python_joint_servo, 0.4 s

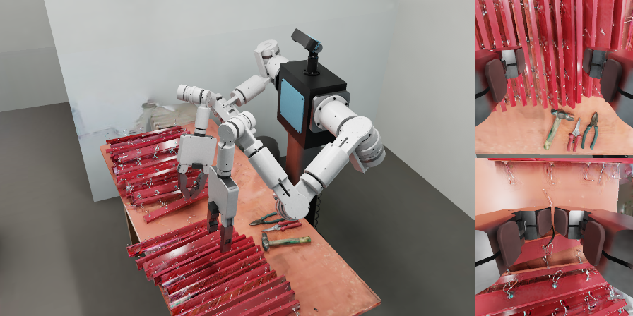R joints 162 -108 47 58 -143 97 -42, 574 41 96, 30 26 -92, 95 2 31, 15. L joints -148 -73 129 -101 -52 128 -60, 551 390 164, 10 3 -99, 8 -100 -2, 101. Camera 871 1474 1298, -28 -78 -56, -94 34 0
right.servo_j([2.836, -1.886, 0.826, 1.012, -2.501, 1.697, -0.735])
right.gripper.move(0.015)
left.servo_j([-2.581, -1.282, 2.244, -1.769, -0.907, 2.242, -1.053])
left.gripper.move(0.101)

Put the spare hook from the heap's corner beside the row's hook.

right.servo_j([2.802, -1.873, 0.829, 1.089, -2.493, 1.733, -0.716])
left.servo_j([-2.581, -1.289, 2.246, -1.765, -0.905, 2.239, -1.058])
